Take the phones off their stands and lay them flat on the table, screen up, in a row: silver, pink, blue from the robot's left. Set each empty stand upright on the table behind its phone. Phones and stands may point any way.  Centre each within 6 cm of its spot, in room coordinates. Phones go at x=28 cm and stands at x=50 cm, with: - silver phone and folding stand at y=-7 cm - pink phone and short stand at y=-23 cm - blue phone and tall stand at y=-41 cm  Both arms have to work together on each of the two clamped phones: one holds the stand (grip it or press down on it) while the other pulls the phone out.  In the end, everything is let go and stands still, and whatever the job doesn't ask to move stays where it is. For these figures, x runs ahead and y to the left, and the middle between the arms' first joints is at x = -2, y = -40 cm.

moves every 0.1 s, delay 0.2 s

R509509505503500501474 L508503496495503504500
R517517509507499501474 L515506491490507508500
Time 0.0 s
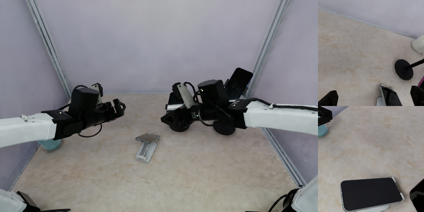C540 R508613370422546543558527577092 L450618384530548583588453496092

R532529516513499503482 L527509485483512514500
R541527523521497507500 L538508480478516518500
R545518527530496513500 L541512475473519522500
R544507529537495518500 L538519470470521524500
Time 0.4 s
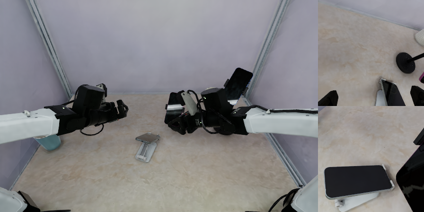C540 R518627372425549545561524575066 L456619383531559574591459495092

R532501539539494519500 L532525466468521527500
R522499549539493519500 L529527462467521528500
R510494557536493517500 L528526460467521528500
R503492559533493514500 L527523458467522528500
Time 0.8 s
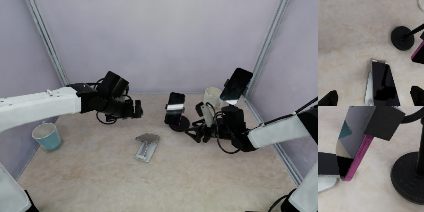C540 R534643383422532554561516578066 L470621379529582550596475486092

R496479554531493512500 L519520460470519525500
R494472548529493510500 L512517462473517523500
R495472528522494507500 L498512467480512517500
R496476514516495505500 L491505474487508512500
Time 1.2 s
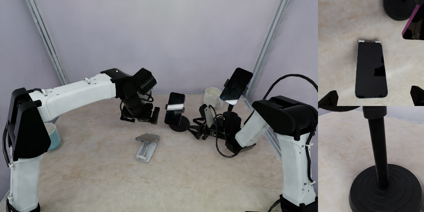C540 R536650400419514557558508581066 L483626374517596524596489473092

R496478505512496503500 L487502479491505508500
R495480503510497502500 L491497486495503505500
R496483504508498502500 L495496491497503503500
R497485504507498501500 L497496494498503502500
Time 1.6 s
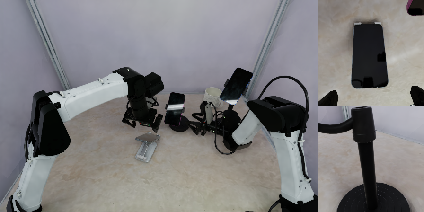C540 R536648402417507556556504583066 L482628370510599514595495470092

R497486504507498501500 L499496494499503501500
R497486504507498501500 L499496495
R497486504507498501500 L499496495
R497486504507498501500 L498497495
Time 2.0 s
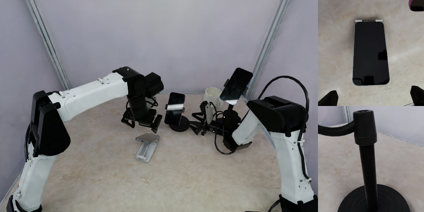C540 R536648402417507556556503583066 L481628369509599513595495470092

R497486504507498501500 L498497495
R497486505507498501500 L498497495
R497487505506499501500 L499497494
R498490504505499501500 L498497495
R499494502503500501500 L498497495
R499495502 L499497495
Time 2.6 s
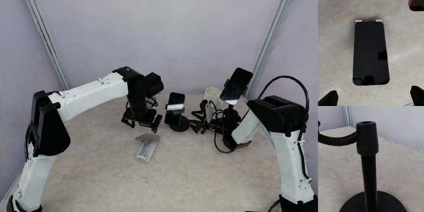C540 R535645403416504555555501584066 L481628369509599513595495469092

R499496502 L499497495
R499497502 L499496495
R499497502 L499496495
R499498502 L499497495
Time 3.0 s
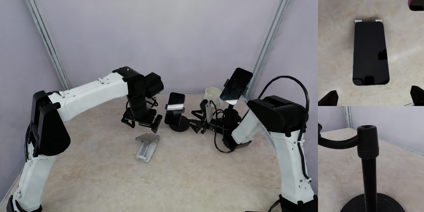C540 R535645403416503555555500584066 L481628369509599513595495469092

R500498502 L499496496
R500498502 L499496496
R500499502 L499496495
L499496495
L499496496
L501508499
R499499501 L503519503500503500500
R499499501 L502530503499504501500
L502536505498504501500
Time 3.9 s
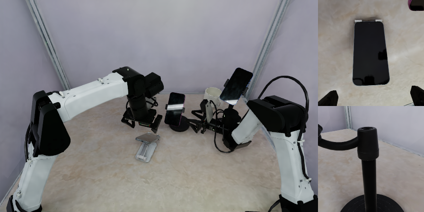C540 R535644403416502555555499584066 L481629369509599513595496468092

L503533506499504501500
L504531506499503500500
L503529505498503501500
L502526504498502501500
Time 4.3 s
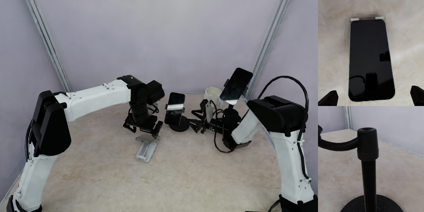C540 R535644403416502555555499584066 L482638370508599511594496465092

L501522504
L499519503
L498518503
L498516503498501501500
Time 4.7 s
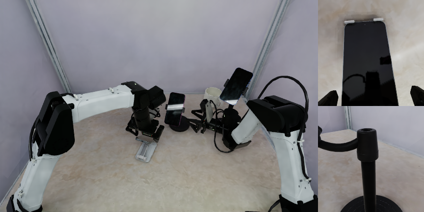C540 R535644403416502555555499584066 L483644370508599510593496464092

L495512500498500503500
L493508497497499504500
L492506497497499504500
L493505497497499503500
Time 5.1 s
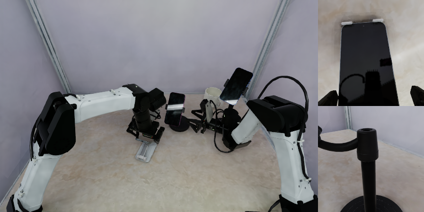C540 R535644403416502555555499584066 L484646371508599510593496463092

L494505497498499503500
L494505498498499503500
L494505498498499503500
L494505498498499503500
L494505498498499503500
L494505497498499503500
L495505498498499502500
L494505498498499503500
L494505497498499503500
L494505497497499503500
L494505497498499503500
L494505498498499502500
L494505498498499502500
L494505497498499503500
L494505497497499503500
L494504497497499503500
L494504497498499503500
L495504498498499502500
L495504498498499502500
L495504498498499502500
L495504498498499503500
L494504498498499503500
L495504498498499502500
L496504499
L496504499
R493506508499501499500 L496504499498499502460
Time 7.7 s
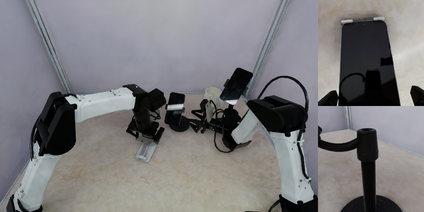C540 R535644403416502555555499584066 L483646370508599510593496463092

R485513517498502499500 L496504499498499502460
R477517522497502499500 L496504499498499502460
R471522522494502498500 L497504499499499502460
R470520517493502498500 L494494496500499502460
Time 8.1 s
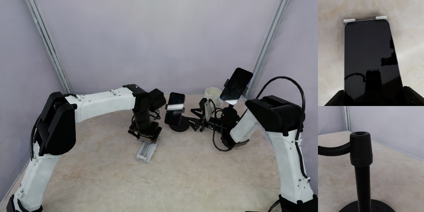C540 R533644407417500555555498583066 L483646370507599510593497464072

R472515515494502498500 L492484492501499502460
R484507509497501499500 L490469490
R493502503498500499500 L488454487
R499503499 L477442485504493502490
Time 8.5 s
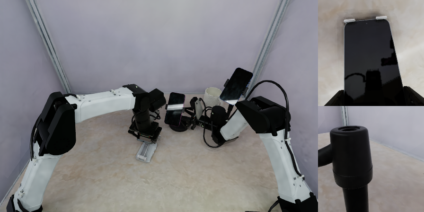C540 R525647412417501555555498583066 L483646370507599509593497464072

R500503499 L469433485508489502490
R500503499 L454444485515480501490
R500503499 L441460483519474503490
R500503499 L430483483521468504490
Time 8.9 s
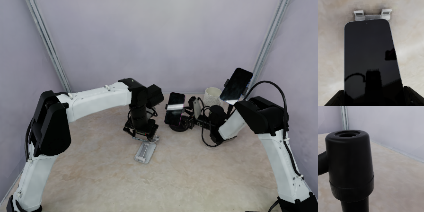C540 R524647413417501555555498583066 L478637366503600509595500469072

R500503499 L432496491524465504490
R500503499 L436507502527465501490
L436513508529465499490
L435517512532466498490
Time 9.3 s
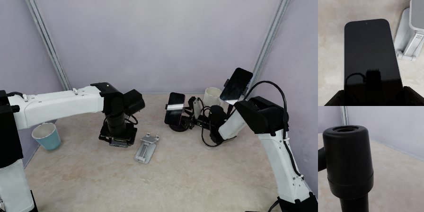C540 R524648413417502555555498583066 L456635355491598518599510495072

R500498499 L433517515535466498490
R500497499 L436518517537467498490
R500497499 L441519518537469498490
R500497499 L457523521532476498490
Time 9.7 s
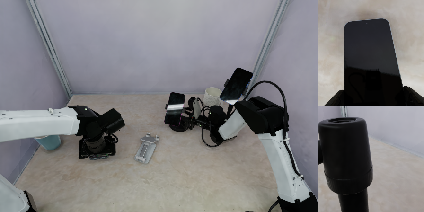C540 R524649413417503555555499583066 L434645349480593531596512526072

R500497499 L472525523528482498490
R500497499 L489520525522489498490
R500497499 L497516524518493499490
R500497499 L500513519513495499490
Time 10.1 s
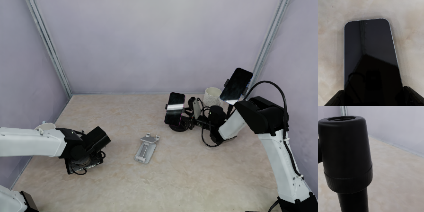C540 R524649413417503555555499583066 L420658348472584545588504548072

R500497499 L498514512509496500490
R500497499 L497510507505497500490
R500497499 L497506504503498500490
R500497499 L498503501502498499520
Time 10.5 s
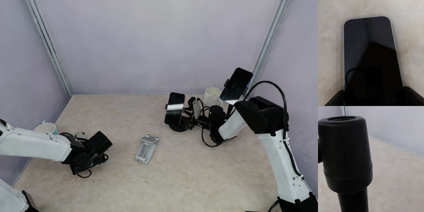C540 R524649413417503555555499583066 L421662352471580552586499550072

R500497499 L497502500501499499521
R500498499 L500490495501499500520
L503477490
L517462488499504500475
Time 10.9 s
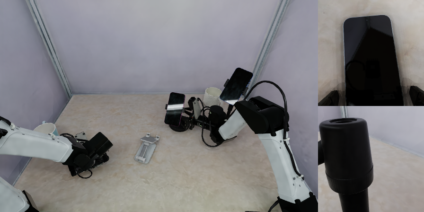C540 R524648413417503555555499583066 L421663353471580553586498551091

L533449489498509499475
L550456497495518499482
L558470501491525501500
L560485503488530503500
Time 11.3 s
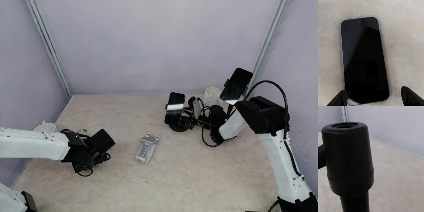C540 R524648413417503555555499583066 L428653351476581554589496546067

L563493505486534505500
L567494506486536504500
L571492508487538502500
L572491508488538501500
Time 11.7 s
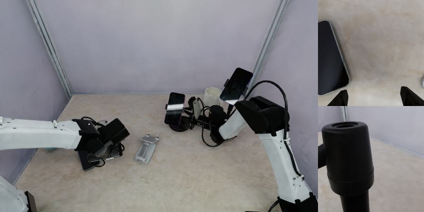C540 R524648413417503555555499583066 L446647355490586550597499522066

L571491507488539501500
L561492504489534502500
L552493501491530502500
L531496496494521502500
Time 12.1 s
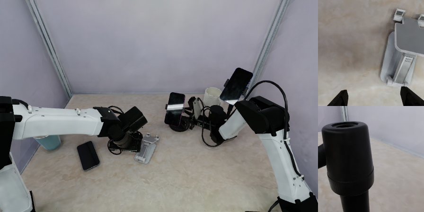C540 R524648413417503555555499583066 L467645361505591541599499490066

L516498493496514502500
L505499492497508502500
L504497495499505501500
L505496497500504500500
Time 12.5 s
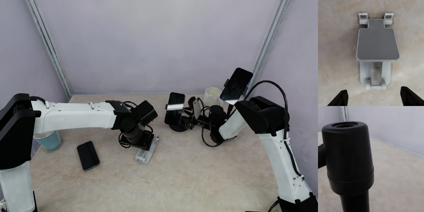C540 R524648413417503555555499583066 L477645362511594533596498471066

L505496499501503500500
L505496499501503499500
L505496500
L505496500
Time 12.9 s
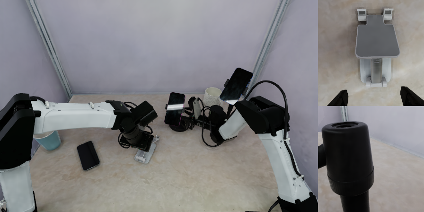C540 R524648413417503555555499583066 L476645361511594532595499470066

L505496500
L505496500
L505496500
L505496500
L505496500
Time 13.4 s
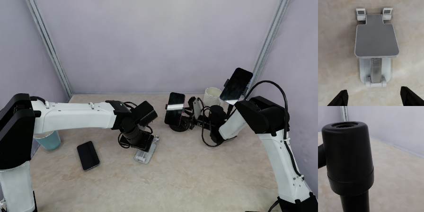C540 R524648413417503555555499583066 L477645361512594532595499469066

L504496501
L503496501
L502497502
L501498501
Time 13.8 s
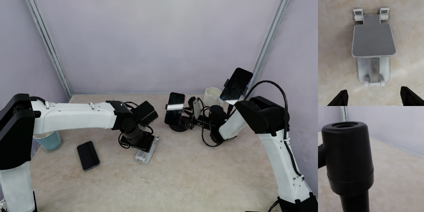C540 R524648413417503555555499583066 L477645361512594532595499468066

L501498501
L501498501
L501498501
L501498501
L501498501
L501498501
L501498501
R500500500500500500460 L503510507
R500500500500500500460 L506522511502501498500
R500500500500500500460 L508534514501502499500
R500500500500500500472 L505545513
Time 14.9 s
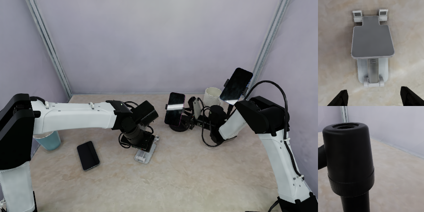C540 R524648413417503555555499583027 L479645362514593533594498467066

R501500501500500500478 L501549510
R502500502500501500485 L499547508499501501500
R502500502500501500485 L496531506499500501460
R502500502500501500485 L493517504499498501460
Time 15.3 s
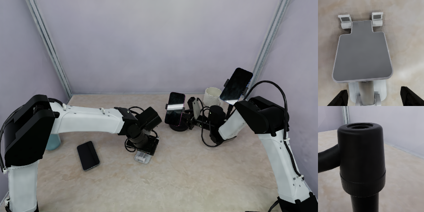C540 R523648412416503555555498584016 L482654364515593533594498465066

R502500502 L490509502499498501460
R502500502 L490508501499498501472
R502500502 L489509501498498502476
R502500502 L489509501498498502477
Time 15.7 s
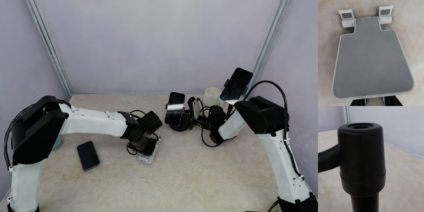C540 R523648412416503555555498584016 L483658365516593533593497464023

R502500502 L489509501498498502478
R502500502 L489509500498498502478
R502500502 L488495501498498502490
R501500502 L487481502498497502490
R500477502504500502490 L474469512498495502490
R498454503508500504490 L462459523499493502490
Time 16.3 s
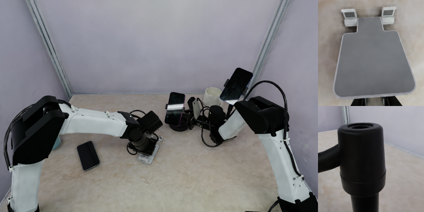C540 R523648412416503555555498584016 L483658364515593533593498464023

R487431503512500506490 L446462540501491500490
R476407503516499508490 L435467552503489499490
R457397503521498511490 L431477556503490498490
R439389502525496514490 L430486554502490499490
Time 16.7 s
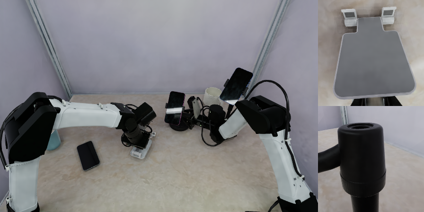C540 R523647413418505557557500582016 L473653371510595531595499470023

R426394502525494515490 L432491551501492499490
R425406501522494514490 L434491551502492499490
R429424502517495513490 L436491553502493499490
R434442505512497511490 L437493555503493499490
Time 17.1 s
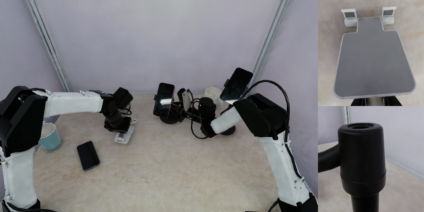C540 R507633414416498555555495584016 L451650387506594532599499483023

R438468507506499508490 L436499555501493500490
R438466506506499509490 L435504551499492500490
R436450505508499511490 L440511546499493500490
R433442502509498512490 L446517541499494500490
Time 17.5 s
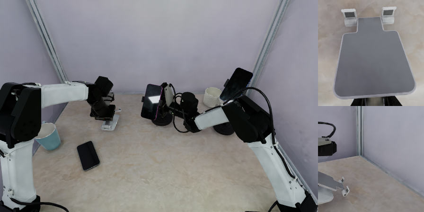C540 R484629415414493551551493586011 L429648406503594535600499495023

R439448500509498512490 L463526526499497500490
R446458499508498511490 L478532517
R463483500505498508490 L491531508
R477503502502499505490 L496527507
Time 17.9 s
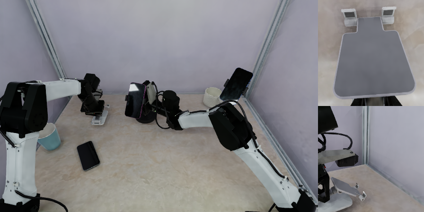C540 R464624416414488549550492586011 L414655415499594533600501502023

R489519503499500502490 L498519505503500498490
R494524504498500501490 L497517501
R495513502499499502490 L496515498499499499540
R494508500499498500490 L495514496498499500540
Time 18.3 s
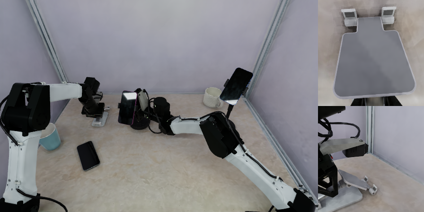C540 R460639416413496550550495586011 L415658418500593536600500500023

R495520498496498497490 L495500492498499500540
R496532497494498495490 L495486487497499500533
R496530498494498495490 L495467478500500499529
R496528497494498495490 L496447469503500499518
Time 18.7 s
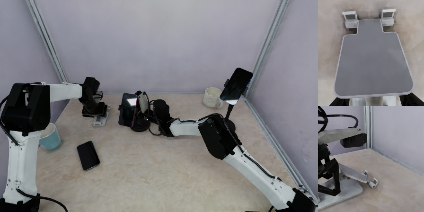C540 R459642417414497550551497586011 L415658418501593537600499500073

R496528497495498495490 L499432456514502497500
R496528497495498495490 L501428446522504496500
R496528497495498495490 L510437438529507495500
R496528497495498495490 L519445443533509494500
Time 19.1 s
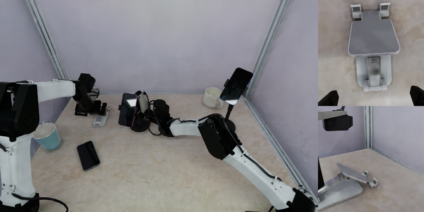C540 R459642417414497550551497586011 L414647409502591540600498500091

R496528497495498495490 L536454455533511494500
R497528497495498495490 L548459464531512494500
R497527497495498494490 L561470474529510494500
R498527496495498494490 L564481477527507494500
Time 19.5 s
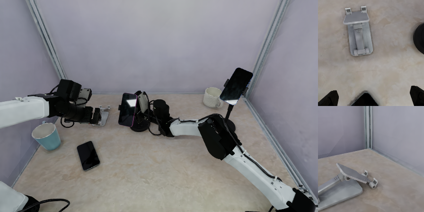C540 R459642417414496550551497586011 L423629386514575565599495485091

R498527496495498494490 L553491483524501494500
R498527496495498494490 L540493489523496493500
R498527496495498494490 L517490500518492493500
R498527496495498494490 L502487506514491494500
